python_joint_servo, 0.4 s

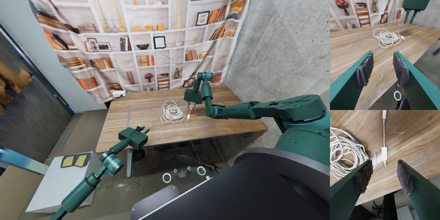R joints -52 72 128 -66 -10 105 18, 591 -524 141, 2 -1 -100, -71 -70 -1, 43. L joints 59 102 -46 -68 -1 33 -16, 499 -82 175, 54 -73 -42, -79 -61 4, 34. Torso joints 80. Base. Head -24 45. Camera 53 -31 793, 65 -29 -71, -40 -92 0
right.servo_j([-0.905, 1.249, 2.231, -1.143, -0.174, 1.839, 0.312])
right.gripper.move(0.043)
left.servo_j([1.030, 1.783, -0.803, -1.187, -0.015, 0.577, -0.287])
left.gripper.move(0.034)
torso.move(0.080)
base.move(0.000, 0.000, 0.000)
head.move(-0.418, 0.784)

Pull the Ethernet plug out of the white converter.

right.gripper.move(0.042)
left.servo_j([1.030, 1.783, -0.803, -1.186, -0.015, 0.577, -0.286])
torso.move(0.051)
